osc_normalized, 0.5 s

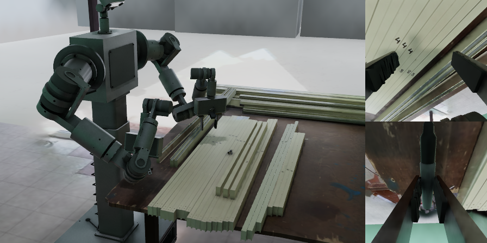R 230 -258 98, -1 -25 -97, 100 -6 0, 15. L 382 257 147, -7 7 -100, -76 -66 1, 72. Camera 942 -1676 909, -32 88 -34, 94 34 0

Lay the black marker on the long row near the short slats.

[0.488, 0.525, -0.002, 0.011, -0.072, 0.330, 1.00, 0.000, 0.000, 0.000, 0.000, 0.000, 0.000, -0.51]
